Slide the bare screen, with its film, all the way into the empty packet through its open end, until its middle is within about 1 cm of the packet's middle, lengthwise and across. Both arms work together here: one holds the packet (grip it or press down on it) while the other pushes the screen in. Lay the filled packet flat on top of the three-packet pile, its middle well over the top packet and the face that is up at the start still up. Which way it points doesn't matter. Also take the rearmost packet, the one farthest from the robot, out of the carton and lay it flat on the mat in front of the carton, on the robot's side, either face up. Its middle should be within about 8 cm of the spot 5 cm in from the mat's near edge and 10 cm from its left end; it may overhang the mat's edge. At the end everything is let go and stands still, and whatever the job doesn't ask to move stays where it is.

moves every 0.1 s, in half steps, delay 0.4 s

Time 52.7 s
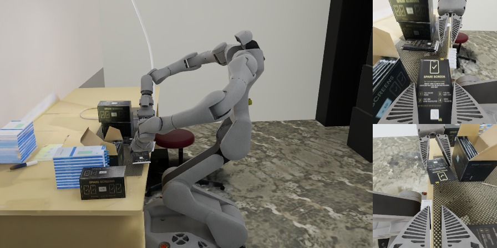C520 R444691717500576435400500500024e516611813 L441693675480563575597502524084e527595584 E500530

R508500553500504500500 L500498532504486498500
R509498567 L487496541504478500500
R512500579500504498500 L492496552504476500500
R508500553 L498498534502484500500
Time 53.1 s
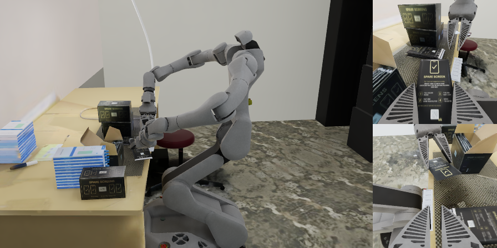C520 R445689729499577436400500502024e523608819 L440692685468557576593502537084e530597583 E500530

R508502555502504500500 L498500534502484500500e504522504
R509500567 L487500541502478500500e499528510
R510500579502506498500 L498508552502476498500
R508502553 L500502534500486498500
